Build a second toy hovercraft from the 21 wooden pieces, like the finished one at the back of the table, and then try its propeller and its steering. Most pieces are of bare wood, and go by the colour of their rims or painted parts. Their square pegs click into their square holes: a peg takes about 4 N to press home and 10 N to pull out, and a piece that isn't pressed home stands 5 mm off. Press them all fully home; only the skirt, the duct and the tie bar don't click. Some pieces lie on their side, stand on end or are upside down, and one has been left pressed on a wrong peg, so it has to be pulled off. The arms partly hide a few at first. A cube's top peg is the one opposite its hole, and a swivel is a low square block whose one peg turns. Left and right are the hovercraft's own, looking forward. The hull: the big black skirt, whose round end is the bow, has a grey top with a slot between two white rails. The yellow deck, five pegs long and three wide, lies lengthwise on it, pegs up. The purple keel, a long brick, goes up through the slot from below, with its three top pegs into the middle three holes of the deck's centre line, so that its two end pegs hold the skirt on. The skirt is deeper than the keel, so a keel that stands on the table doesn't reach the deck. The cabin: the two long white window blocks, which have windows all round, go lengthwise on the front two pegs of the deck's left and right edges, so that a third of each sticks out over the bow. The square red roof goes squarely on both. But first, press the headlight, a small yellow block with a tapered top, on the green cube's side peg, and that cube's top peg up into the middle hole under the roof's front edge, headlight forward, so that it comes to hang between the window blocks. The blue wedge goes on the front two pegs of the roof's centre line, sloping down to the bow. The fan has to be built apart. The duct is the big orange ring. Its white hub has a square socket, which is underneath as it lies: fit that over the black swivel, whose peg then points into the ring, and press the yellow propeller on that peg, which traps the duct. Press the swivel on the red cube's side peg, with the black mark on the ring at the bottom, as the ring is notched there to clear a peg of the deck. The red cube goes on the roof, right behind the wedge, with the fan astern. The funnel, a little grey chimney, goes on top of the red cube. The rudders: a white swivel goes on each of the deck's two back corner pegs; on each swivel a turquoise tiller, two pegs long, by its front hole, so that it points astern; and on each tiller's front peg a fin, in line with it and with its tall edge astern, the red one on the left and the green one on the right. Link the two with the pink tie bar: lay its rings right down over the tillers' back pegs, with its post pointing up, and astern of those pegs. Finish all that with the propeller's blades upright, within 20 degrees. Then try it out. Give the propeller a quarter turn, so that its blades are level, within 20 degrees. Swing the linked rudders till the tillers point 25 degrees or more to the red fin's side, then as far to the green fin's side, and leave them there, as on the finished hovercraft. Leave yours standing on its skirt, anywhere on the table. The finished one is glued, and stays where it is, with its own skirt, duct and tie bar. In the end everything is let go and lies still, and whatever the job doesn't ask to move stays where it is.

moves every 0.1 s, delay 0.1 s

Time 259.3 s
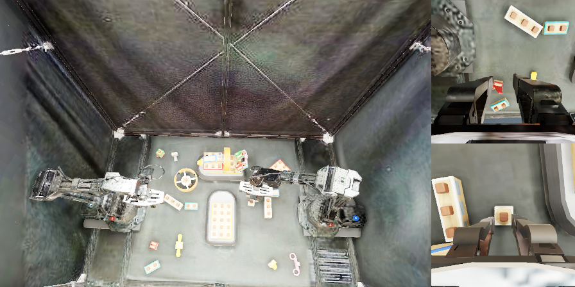C564 R545796317495597474402500520024 L430756302503600496400503503026

L487506507
L489506506502500502500
L491506505502500503500
L492505504502501503500
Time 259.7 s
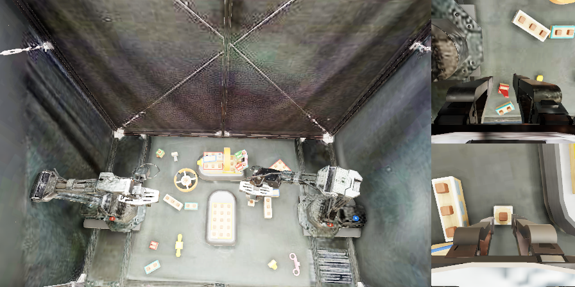C564 R545796317494597475402499520024 L426757304503600498400503503026

L492505504502501503500
L493504504
L494504503
L496504502
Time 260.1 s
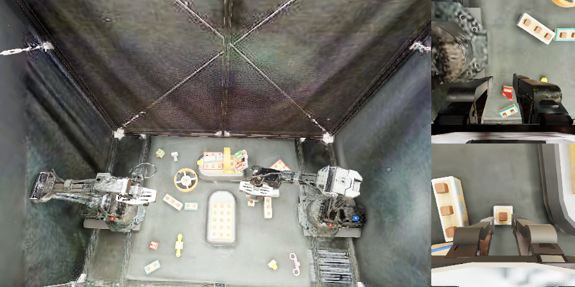C564 R545796317494597475402499520024 L423758304503600499400503503026

L498503502
L500503502
L500503502
L501503502
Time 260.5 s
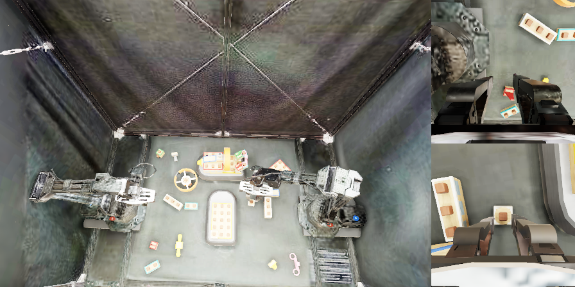C564 R545796317494597475402499520024 L423758304503600499400503503026

L501503502
L501502501
hold
hold
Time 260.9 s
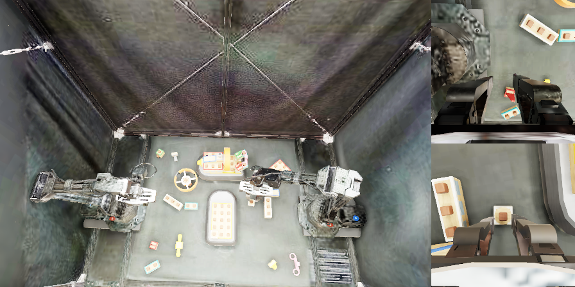C564 R545796317494597475402499520024 L423759305501600499400501503026

hold
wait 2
R500502500500501500500
R500504500500502500500
R501507499
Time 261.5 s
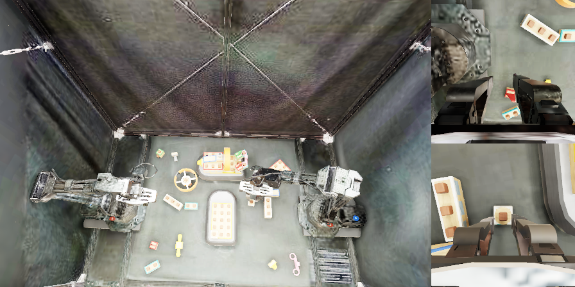C564 R545796317494597475402499520024 L423759305500600499400500503026

R500508499
R500510498
R500511498
R501512497
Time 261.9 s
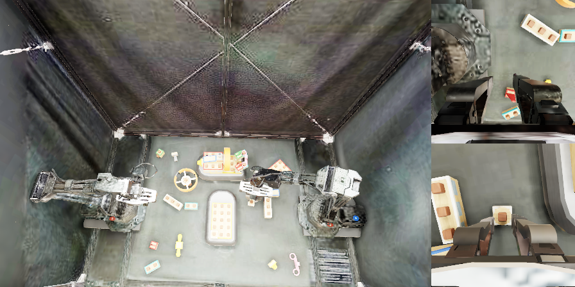C564 R545798317493597475402498522024 L423759305500600499400500503026

R501512497
R501509497
R501506497
R501504497
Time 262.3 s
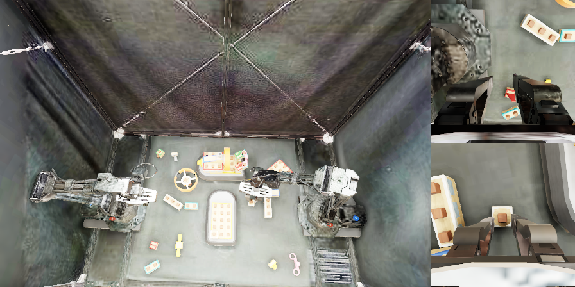C564 R545800317493597475403498523024 L423759305500600499400500503026

R501504497
R500503497
R500502498
hold
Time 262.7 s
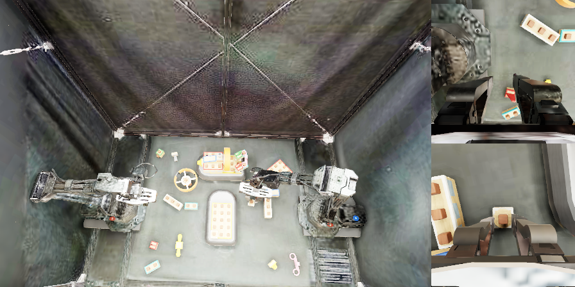C564 R545801316493597475402499522024 L423759305500600499400500503026

hold
R500500500499500499476
R500500500500500500476
R499499500500500500488
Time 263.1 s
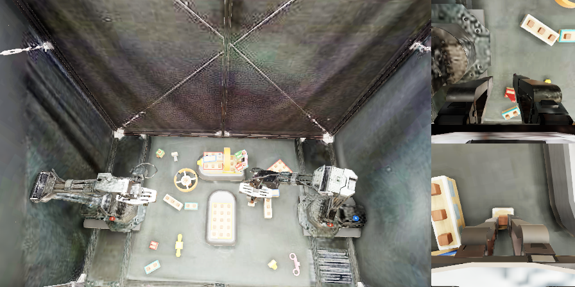C564 R545801316494596474402500522012 L423759305500600499400500503026

R499499501500500500489
R499499501500500500489
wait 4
R498499501
hold
R498499501
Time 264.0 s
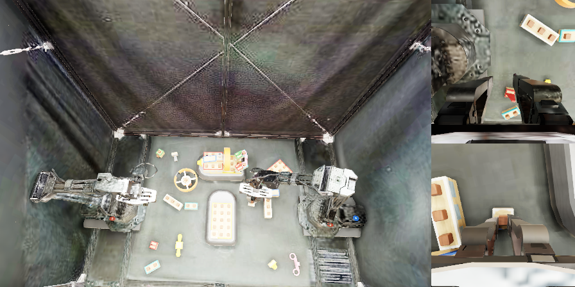C564 R545801316494596474402500522012 L423759305501600499400501503026

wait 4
R500482500
R500465500
R492449496
R485443493501498502490
